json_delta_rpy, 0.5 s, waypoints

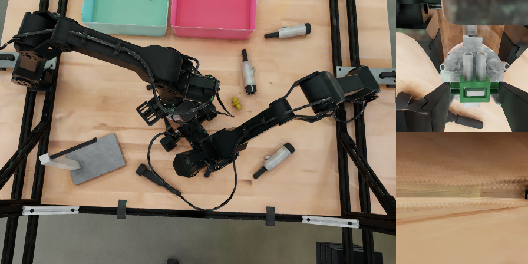R -77 54 27, 74 61 -28, -63 77 -1, 64. L -74 56 87, 1 1 -100, -66 75 0, 39. Camera -309 -16 884, 20 0 -98, 4 -100 0

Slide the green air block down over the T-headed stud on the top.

{"right": {"position": {"x": 0.1, "y": -0.1, "z": 0.0}, "grip": 0.28}, "left": {"position": {"x": 0.2, "y": 1.0, "z": -10.2}, "rotation": {"roll": 0.1, "pitch": 0.1, "yaw": 0.1}, "grip": 0.00}}
